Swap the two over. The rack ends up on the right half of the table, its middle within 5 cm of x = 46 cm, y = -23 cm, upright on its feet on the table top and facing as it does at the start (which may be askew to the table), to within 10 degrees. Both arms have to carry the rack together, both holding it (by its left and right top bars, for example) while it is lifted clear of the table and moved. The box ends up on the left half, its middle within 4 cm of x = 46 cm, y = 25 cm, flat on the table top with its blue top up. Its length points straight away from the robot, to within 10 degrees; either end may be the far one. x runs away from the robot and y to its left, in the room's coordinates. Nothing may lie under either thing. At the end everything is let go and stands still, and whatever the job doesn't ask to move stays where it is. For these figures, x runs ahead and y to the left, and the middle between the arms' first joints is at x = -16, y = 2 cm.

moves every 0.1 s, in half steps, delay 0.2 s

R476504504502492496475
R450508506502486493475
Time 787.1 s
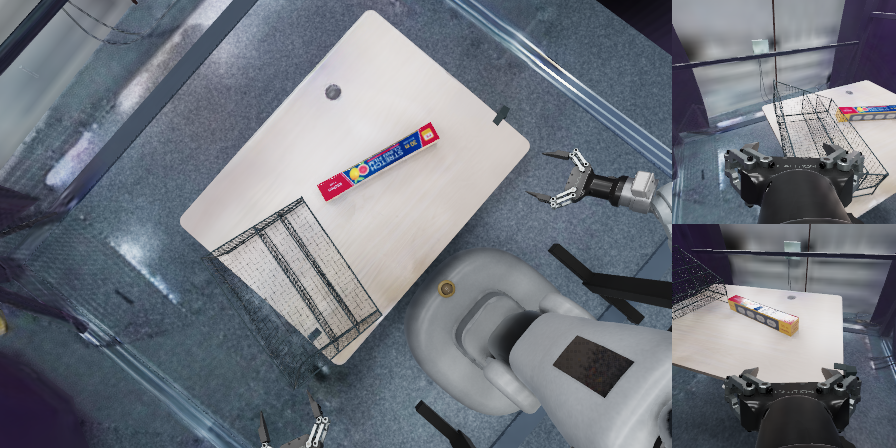C588 R622762298425558532541502591102e723729199 L479722176465557574591501542101e576685065

R411510510506474489482e524520645
R384516514507464485495e553476733
R371518512508458482500
R377528512506458478500
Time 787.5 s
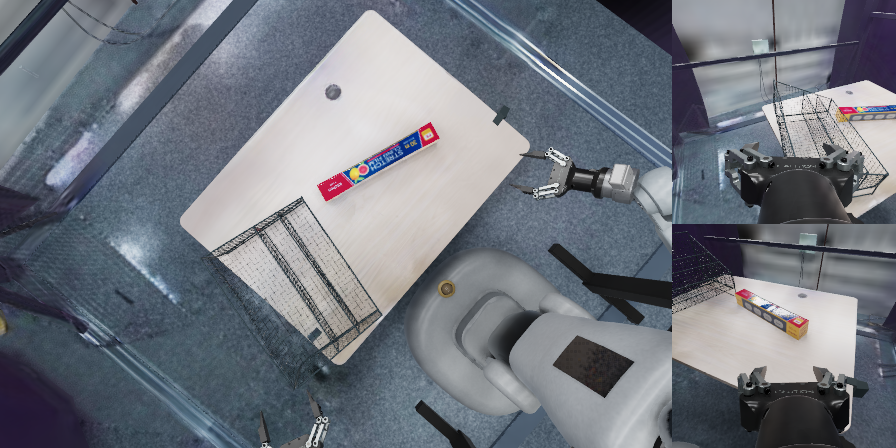C588 R605763300425562521525497597077e726727227 L479722176465557574591501542101e576685065

R377528515508460476500e433390781
R376526523509460478500e385418727
R378522528510460479500
R368520529509460480500e332452648
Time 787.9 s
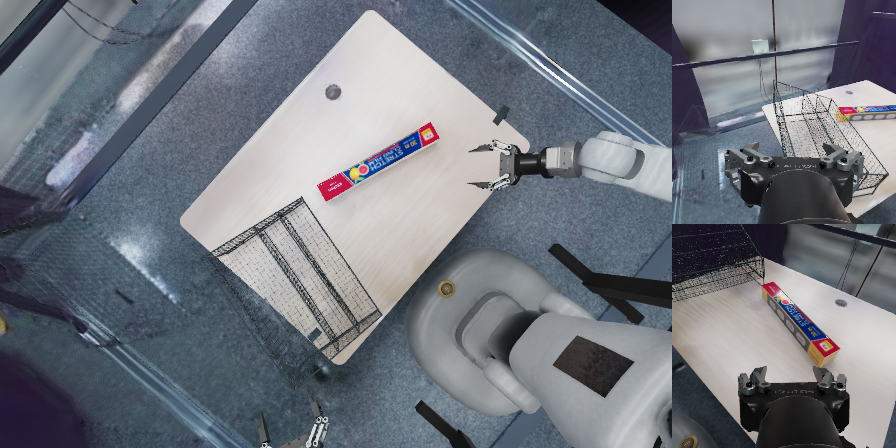C588 R580768301431573503495491599077e719712278 L479722176465557574591501542101e576685065

R356518534511456476500e307450633
R343518541513452473500e279468610
R347514545515454475500e278472583
R360508547513462479500e298470551
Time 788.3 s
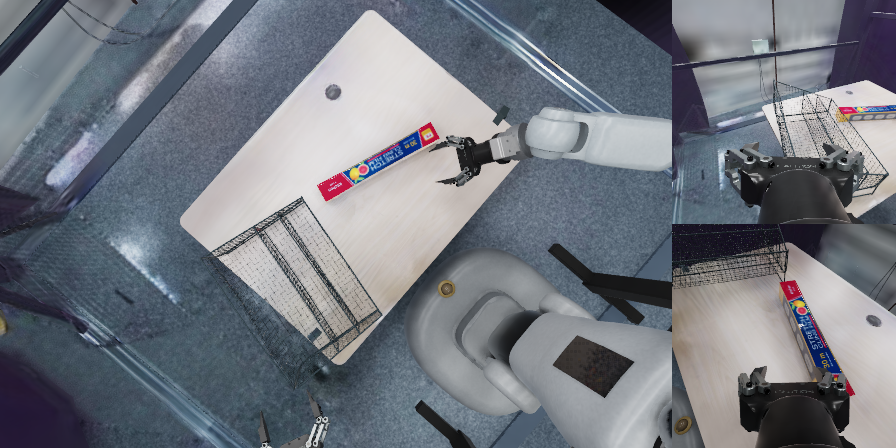C588 R561772302439579490473491596077e696706299 L479722176465557574591501542101e576685065

R406504540507484490500
R444510528
R477508514
R493502504
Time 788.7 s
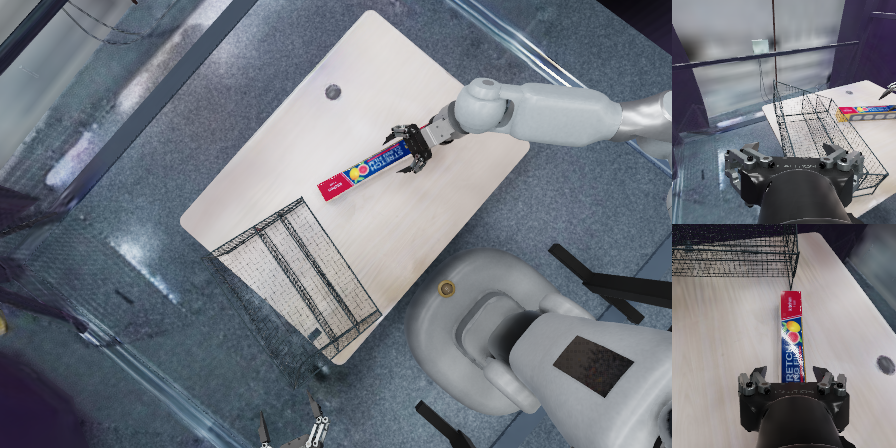C588 R537774307451586484452489587077e664703309 L479722176465557574591501542101e576685065

hold
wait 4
R496520496
R489540488501498499500
R479562481
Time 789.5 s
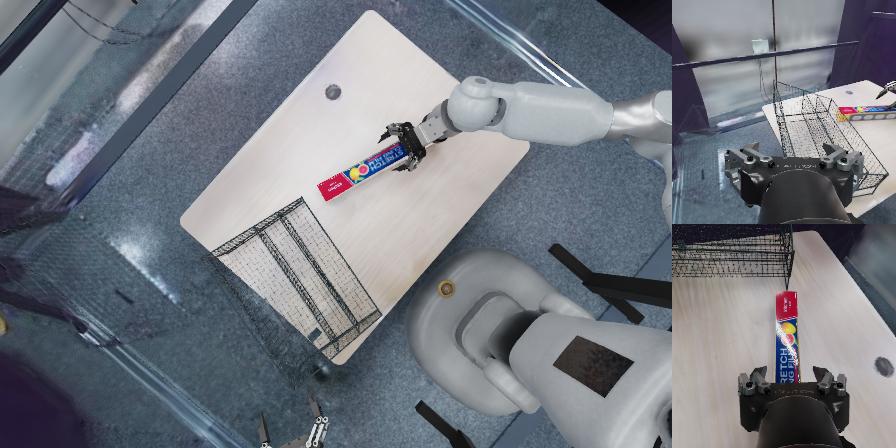C588 R535775308451586484452489587077e660704308 L479722176465557574591501542101e576685065

R471568481
R473562487
R476554489
R487530495
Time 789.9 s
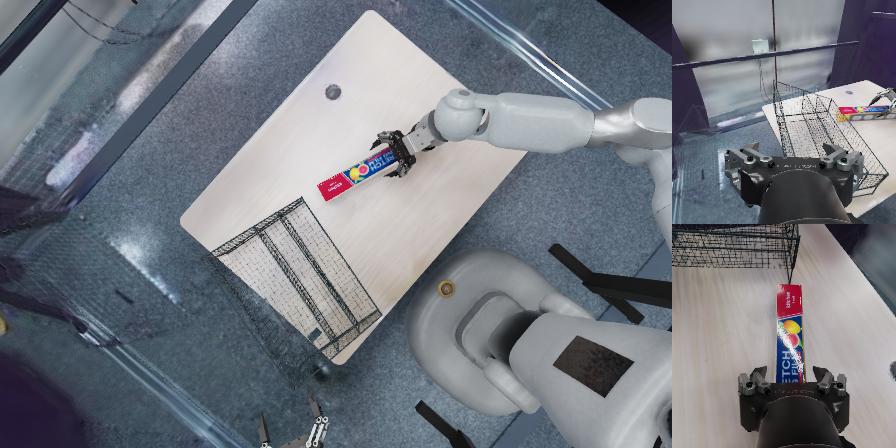C588 R530786305452586484451489587077e655708306 L479722176465557574591501542101e576685065

R497512497
hold
hold
hold
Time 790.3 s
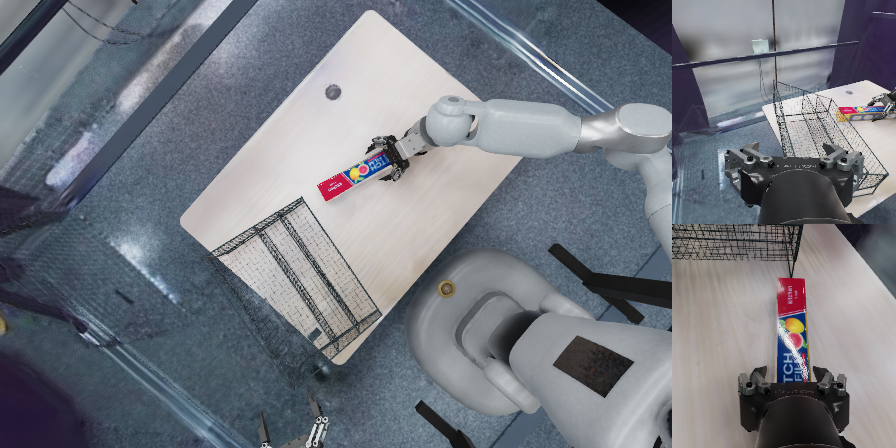C588 R528791304452586484451489587077e652711305 L479722176465557574591501542101e576685065

R499500499499500501460
R499500499499500501460
R500500500500500500460
R500500500500500500460
R501500499500500500460
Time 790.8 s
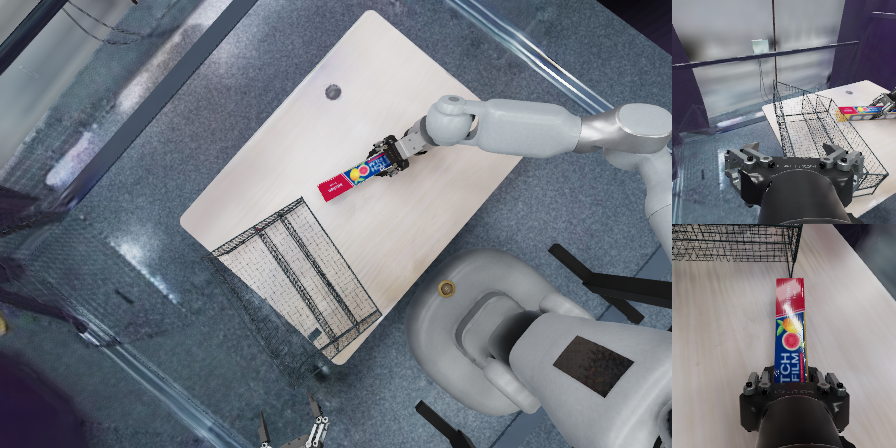C588 R528791304451586484451489587050e652711305 L479722176465557574591501542101e576685065

R501500499500500500460
R500480500500506500490
R500458500500510500490
R494440500500526503490
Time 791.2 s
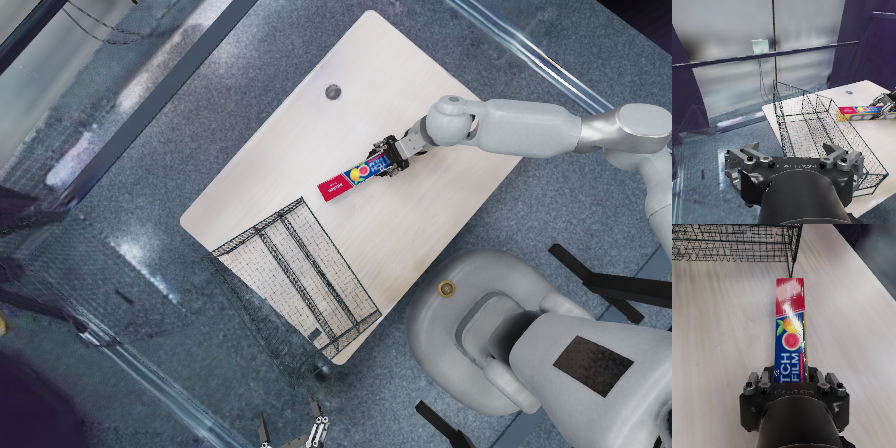C588 R528791304452586484452489587050e652709305 L479722176465557574591501542101e576685065

R487428495498542504490
R488442484501542501490
R485452478501546499490e458364526
R493470484503530497490e467414512
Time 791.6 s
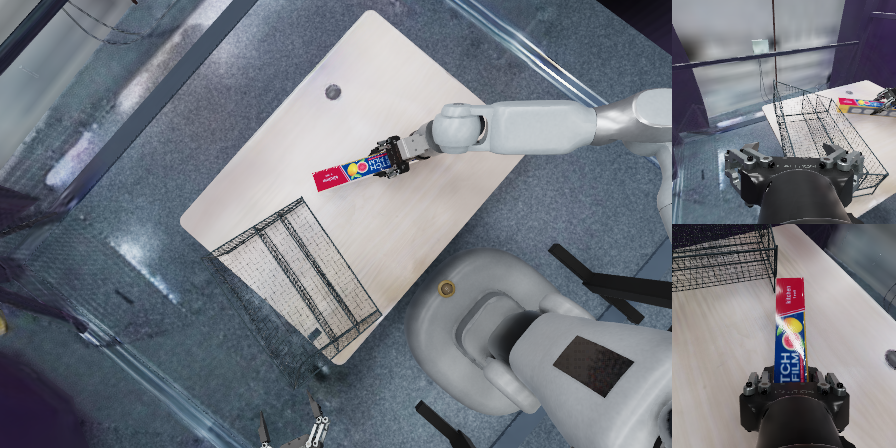C588 R526782304448585493472491596050e653698310 L479722176465557574591501542101e576685065

R497482491504510499490e482458504
R496492498
R494494500
R494492500
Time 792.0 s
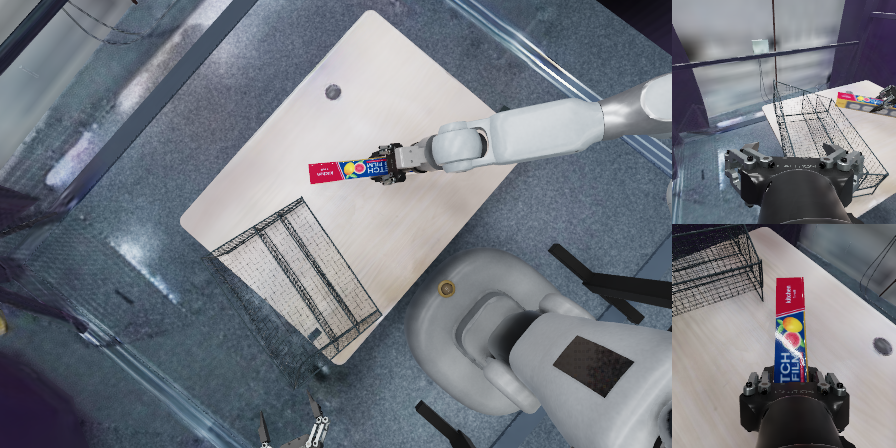C588 R526778301449586502488490599050e649684312 L479722176465557574591501542101e576685065

R494490500
R493490501
R496492501
R496496501
R497496500
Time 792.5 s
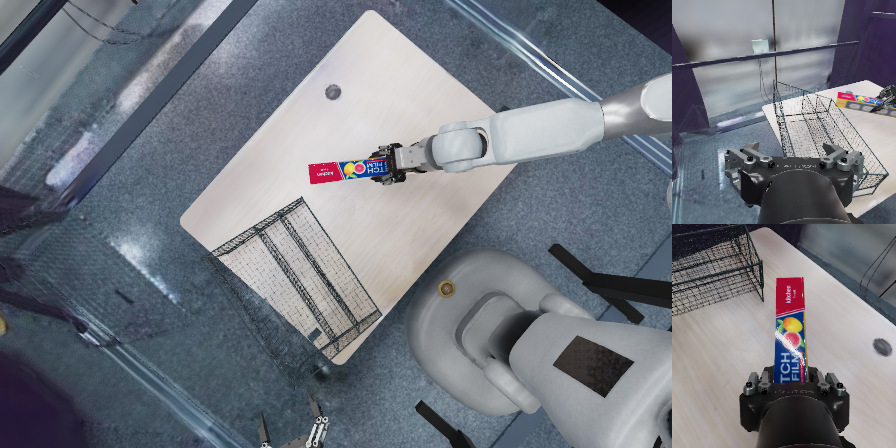C588 R526778301449586502488490599050e649683312 L479722176465557574591501542101e576685065

hold
hold
hold
hold
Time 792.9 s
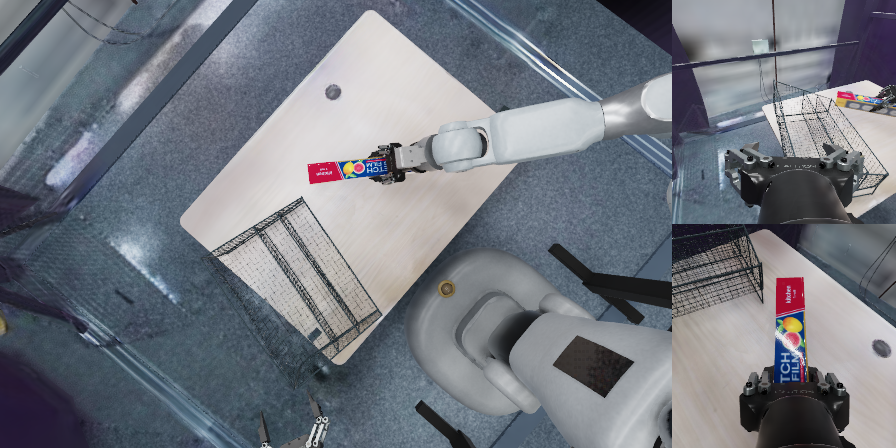C588 R525777301448586502488490599050e648684312 L479722176465557574591501542101e576685065

R490500487499516499490
R480498473499532499490
R470498451497536500490
R469502447497540500490
R467504448497542500490e436520478
R468504445496542501490e426508474
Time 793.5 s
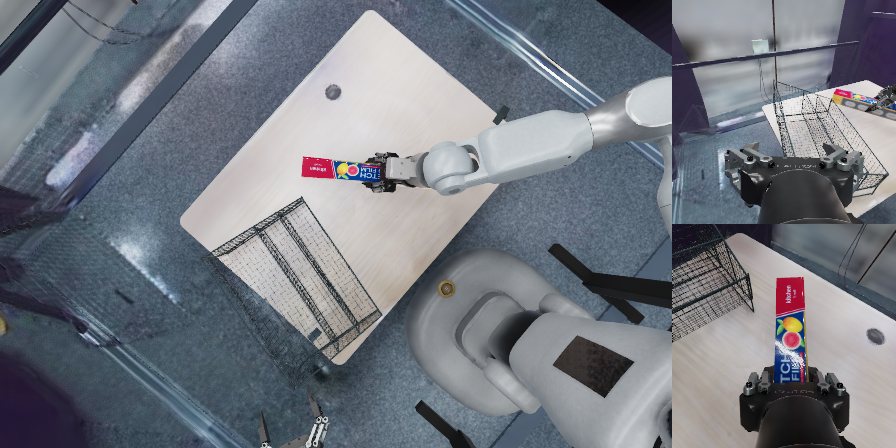C588 R521776297451586514512491599050e642686310 L479722176465557574591501542101e576685065

R470512457500542500490
R473522462500542500490
R480538467497544500490
R485548476497544500490
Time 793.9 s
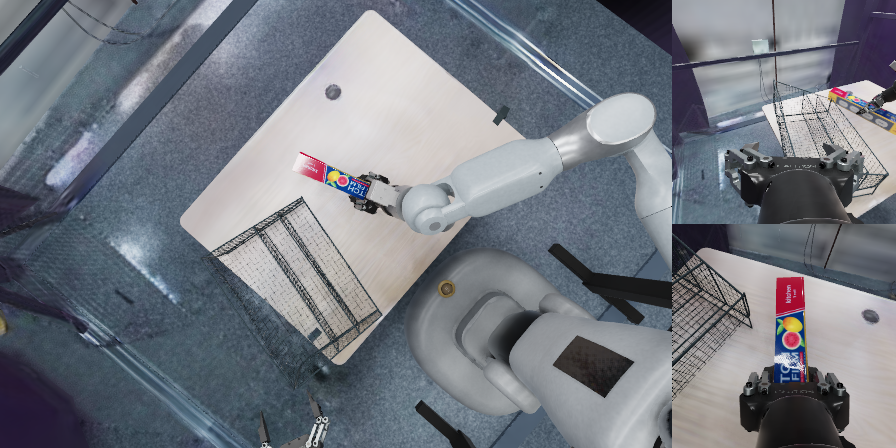C588 R515777288457586528543492590050e628691304 L479722176465557574591501542101e576685065

R493554490499530499490
R497554494499514499490
R503542506
R504534502
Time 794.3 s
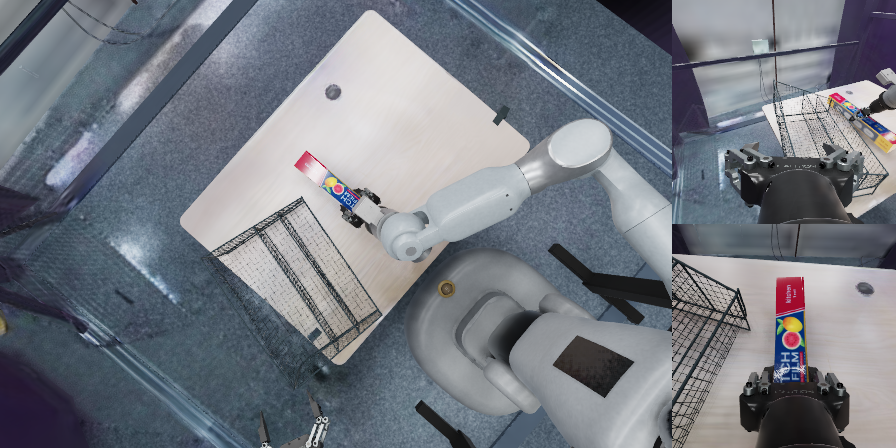C588 R512786284465586536564494577050e618700297 L479722176465557574591501542101e576685065

R501518499
R501510499
hold
hold
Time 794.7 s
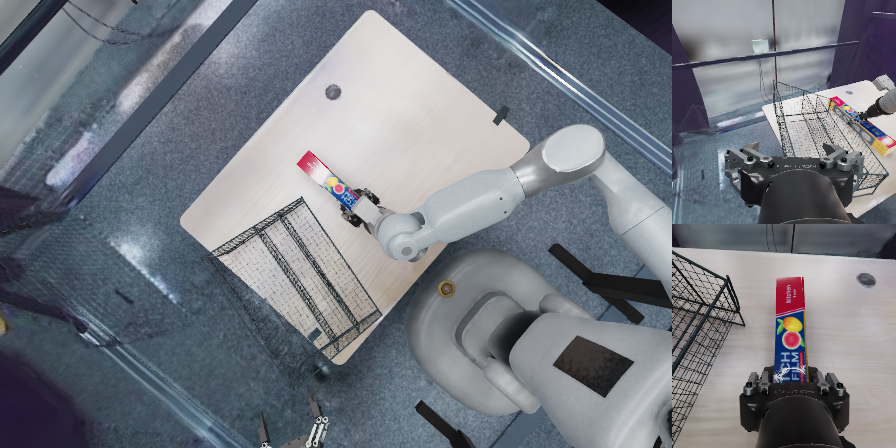C588 R512791284466586537565494575050e617702295 L479722176465557574591501542101e576685065

hold
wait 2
R501500499500500500519
R500500500500500500519
R500500500500500500517
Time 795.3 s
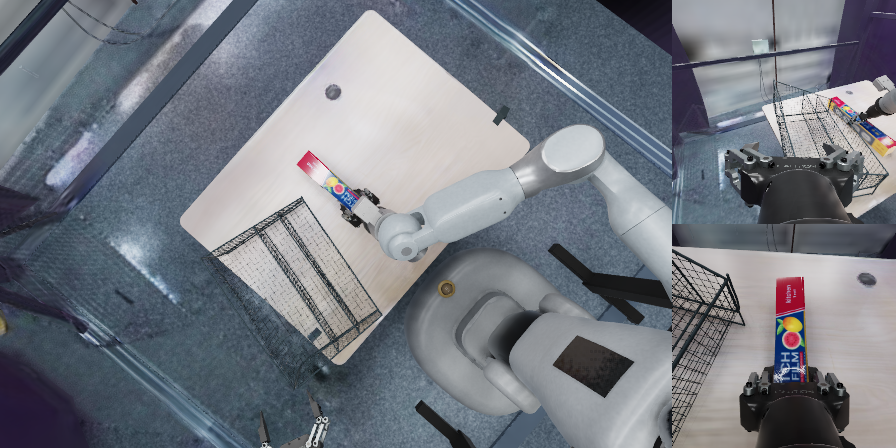C588 R512791284466586537565494576051e617702295 L479722176465557574591501542101e576685065

R501502499500500500505
hold
hold
hold
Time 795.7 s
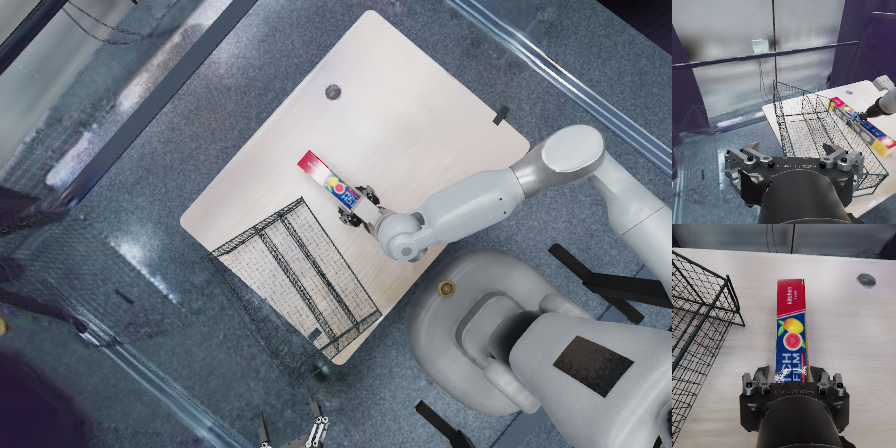C588 R512791284465586537565494575068e617702295 L479722176465557574591501542101e575685065

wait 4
R507478493 L491502514499498499460
R513456488 L482504528499496499460
R518416472491504503500 L469506551497494497460
R525390460484510504500 L457510565493490496478e414460526
R511392427481514507500 L454510577493490496490e401452535
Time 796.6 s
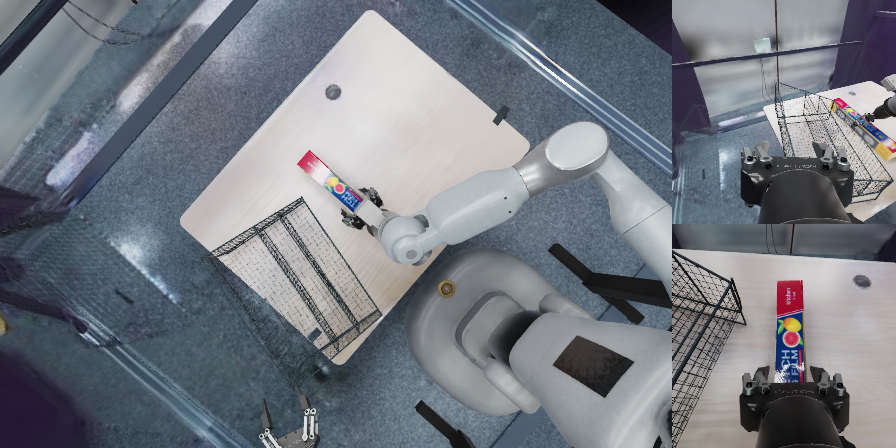C588 R515786282467587537566494575068e618700296 L476723180463558573590501544066e571683066

R500412398480516508500 L453512575493492496500
R492436375479514506500 L450512572493490496500
R488444377479516506500e447476470 L450514572493490496500
R486456386480514505500e447468470 L457510565493492496500
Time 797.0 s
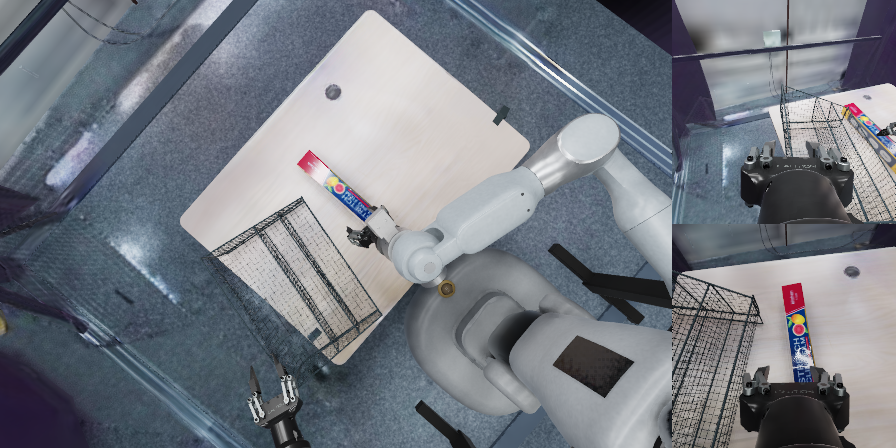C588 R518766263468590528575507565068e615696296 L465725197459563566585500552050e550676075

R487460405486512502500 L459510555494490497500
R492476428490508501500 L468506542497494497500
R492484445494504503500 L478508532
R496492476e483470494 L484506512
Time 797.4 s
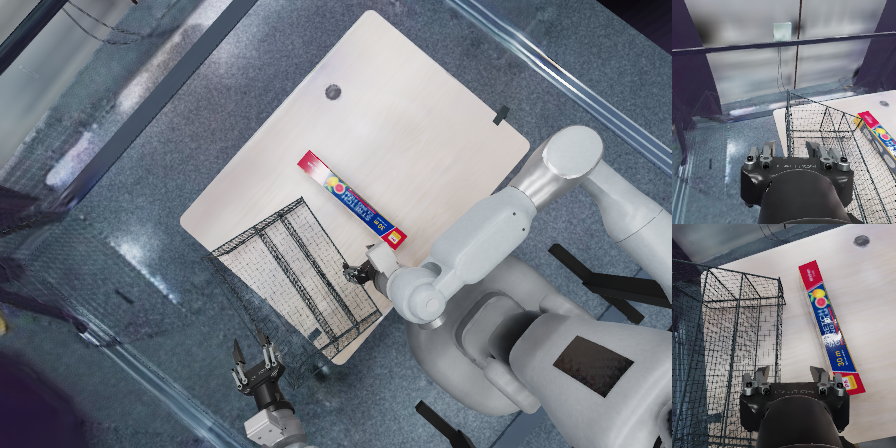C588 R516759242468593520580516557068e607692291 L458726210458566562583500556050e537672085

R497496491e490468501 L494504503
R496496507
R500500503
hold
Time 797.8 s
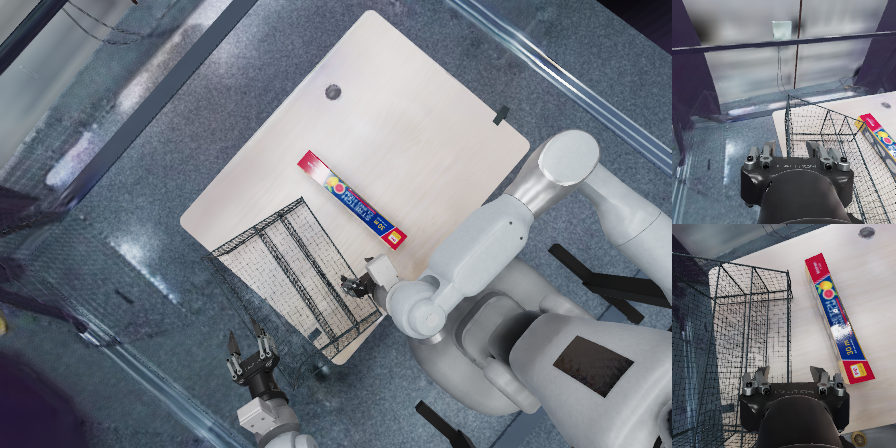C588 R515758239467593519581517556068e604689289 L456727211458567562583500556050e534671088

hold
R493512504500500500482 L490514512
R489526505500500500482 L481526526
R486540508501500499487e493494496 L472540537
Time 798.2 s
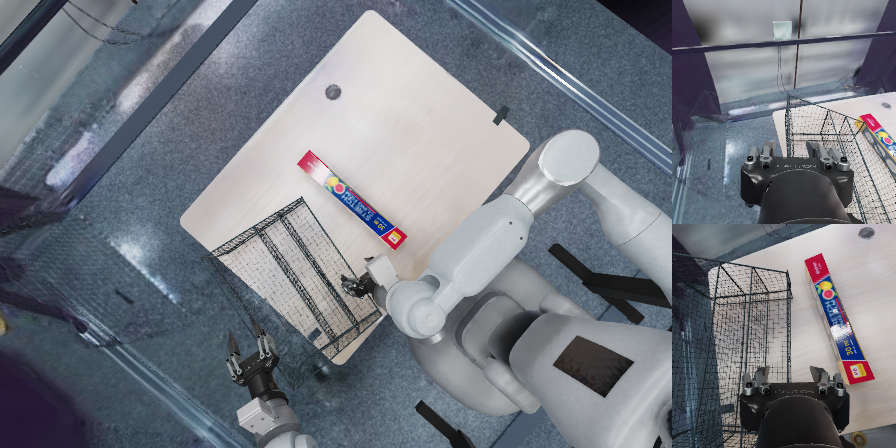C588 R515758239467593519581517556066e604689289 L456727212458567562582500557050e533671088

R483546508e492494494 L466544540
R484538512 L471544536
R487534510 L475536529
R494520503 L485520517
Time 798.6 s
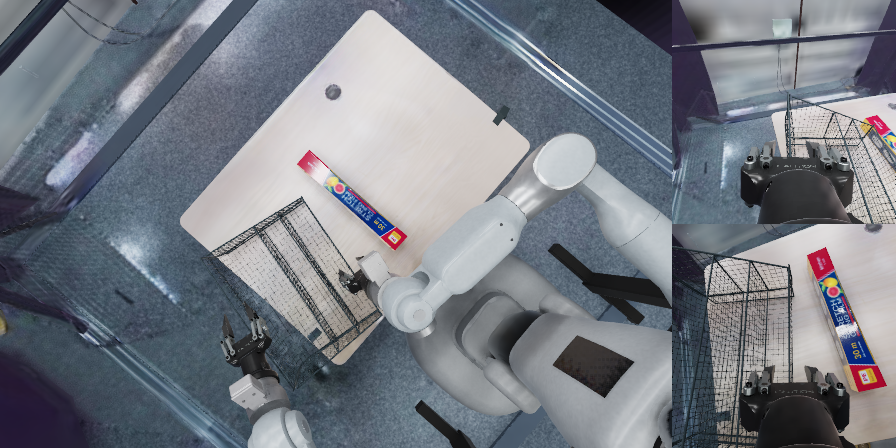C588 R512766241467593519581517556050e603689288 L451735219458567562583500557050e527670095

R499508501 L494506505
hold
hold
hold
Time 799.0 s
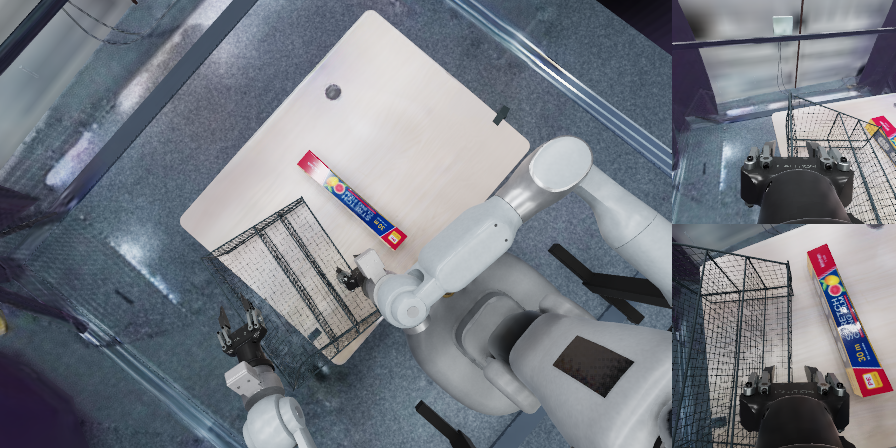C588 R511769242468593519581516556050e603691288 L448739222458567561582500557050e524670100

R499500499500500500460 L500500500500500500460
R499500499500500500460 L500500500500500500460
R499500499500500500461 L500500500500500500460
R500500500500500500480 L500500500500500500479
R501500499500500500494 L500500500500498500494
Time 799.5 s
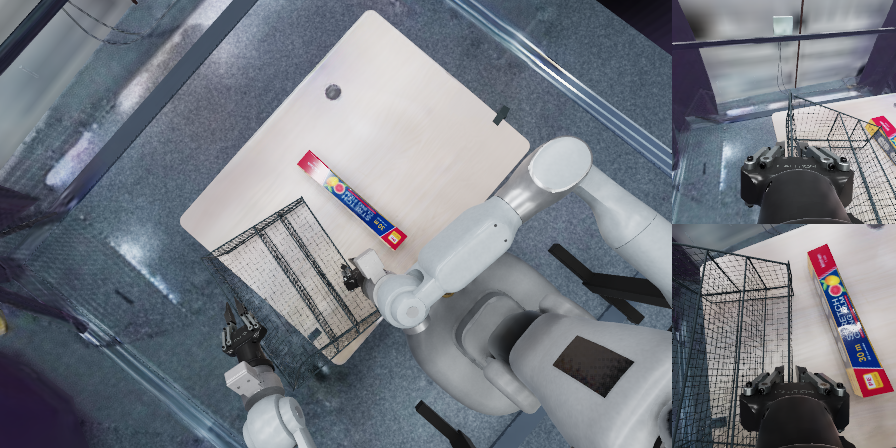C588 R511769242468593520581516556013e603691287 L448739222458567561582500557013e524670100

R501500501500500500495
R501500501500500500495
hold
R501478501 L499476499
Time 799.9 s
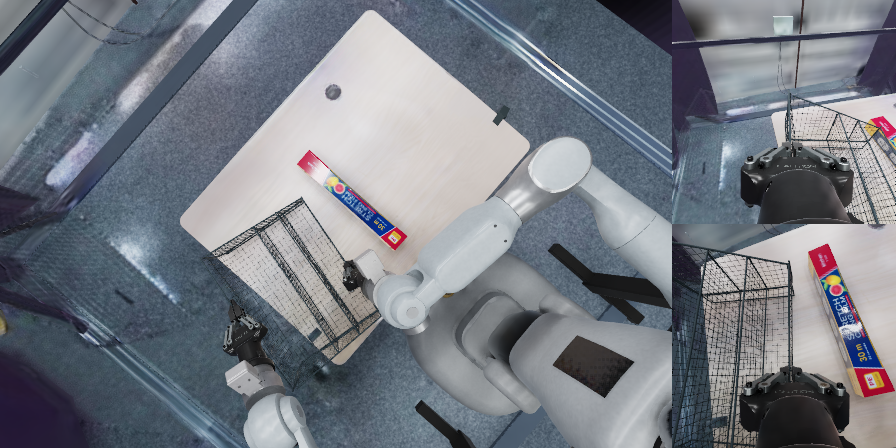C588 R511769241468593519581517556006e603690287 L448739222458567561582499557004e524669100

R501456501 L499454499
R500420508 L500416506
R501400516 L502394514
R506410527 L508404526
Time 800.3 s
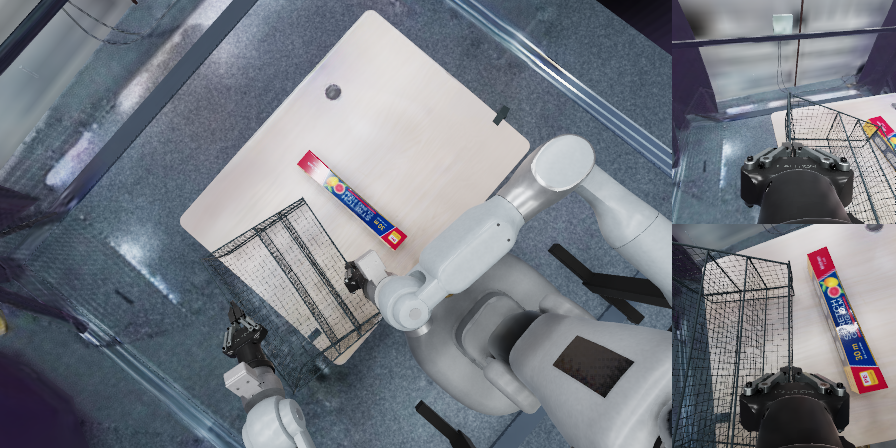C588 R512764241469593519581516556006e603688288 L449734222459568560582499557004e525669099

R515432533 L513426531
R512466522 L509460521e495476510
R501486507e507482507 L500480508e500480503
Re501488501 L497494500
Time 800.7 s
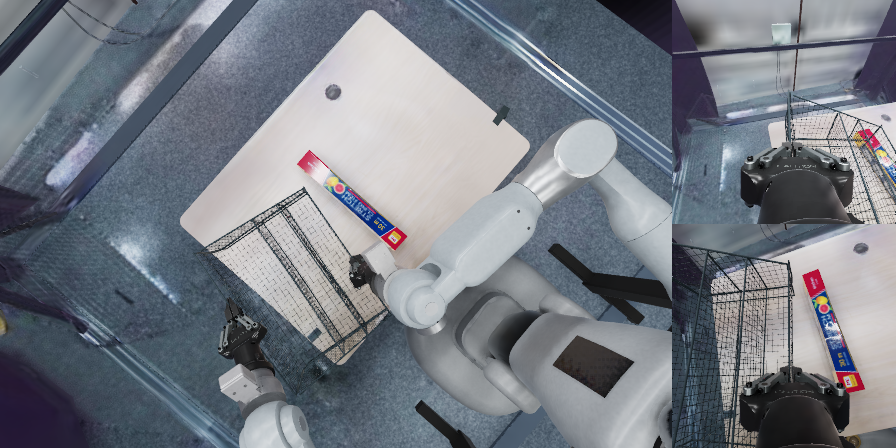C588 R514749246468593519581516556006e605681292 L451719226458568561582499557004e524666100

L497492503
R497496503 L497490503
R497498503 L496490501
L497492503
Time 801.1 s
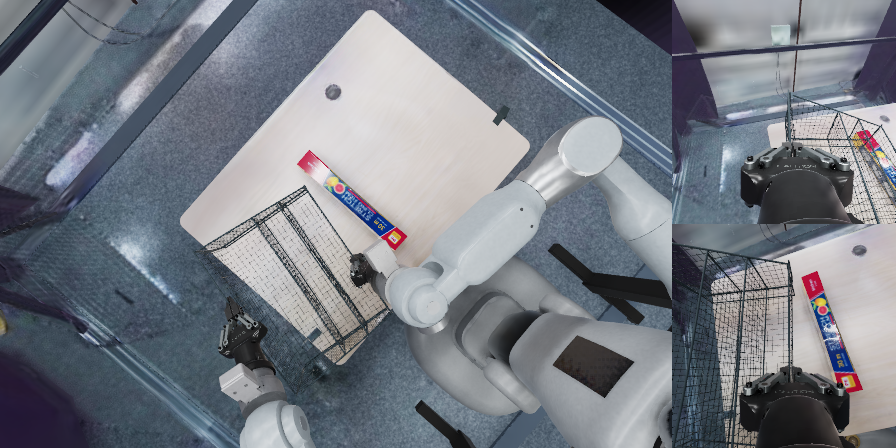C588 R514748246468593519581516556006e606679293 L452719226458568561582499557004e524664100

L499494501
L499496501
L499496501
hold
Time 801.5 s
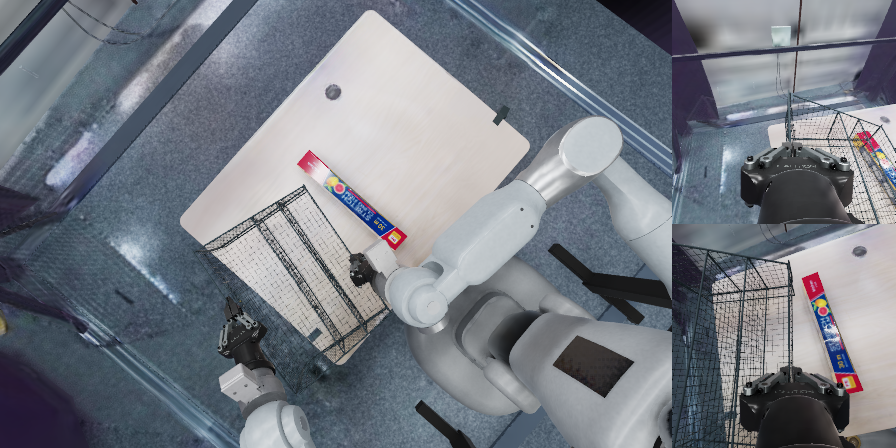C588 R514748246467593519581517556006e606679293 L451718227458567561582499557004e524664101

hold
R512500516 L509498516
R520500530 L520498530
R541500558 L538500558
R554502578 L550502576
R567502597 L565502595e470460567
R572502600 L569502600e471452577
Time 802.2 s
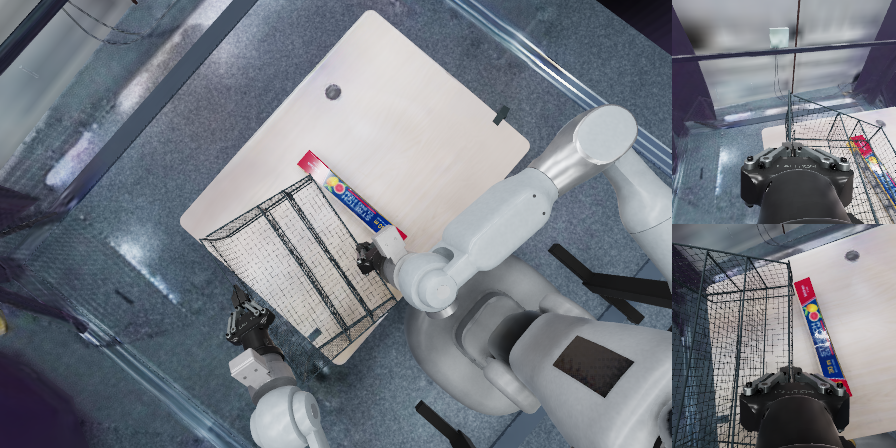C588 R520747257467592519581517556006e616679300 L458717238458567561582499558004e521661108

R575502603 L572504602
R575504603 L571506601
R575504605 L569504602
R573502607 L569502602
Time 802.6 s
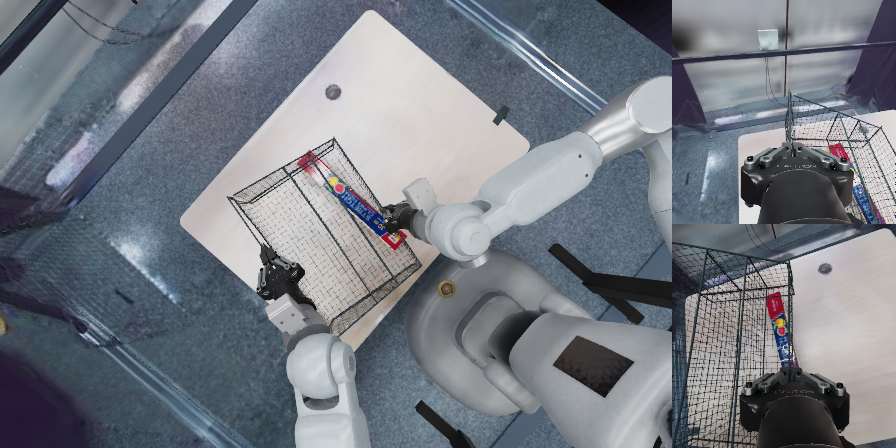C588 R532747276467592519581517557006e635678309 L470717256458567561582499558004e516655122

R573502607 L568502604
R572502605e609512507 L568504604e497476613
R572502605e605516500 L566504605e502480616
R569502605 L565502604
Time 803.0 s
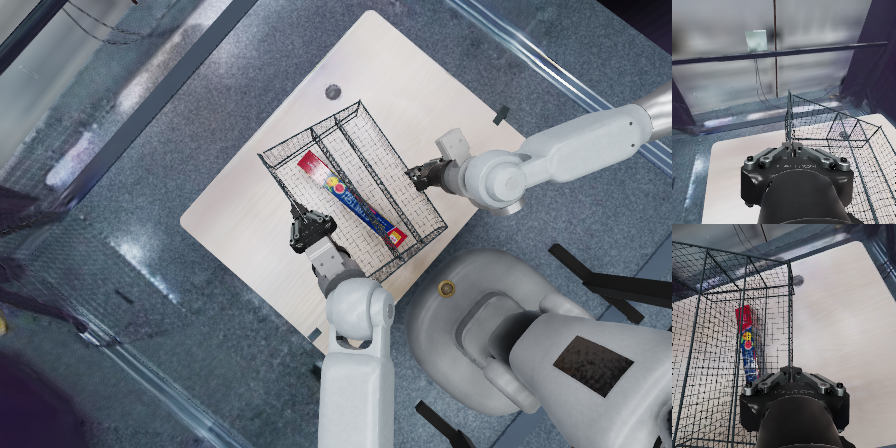C588 R547748297467593519581517557006e657678314 L485717278458567561582499558004e512651143

R569500608 L565502604
R571500609500500500495 L565502604
R571500609 L564502605
R572500611 L564502605
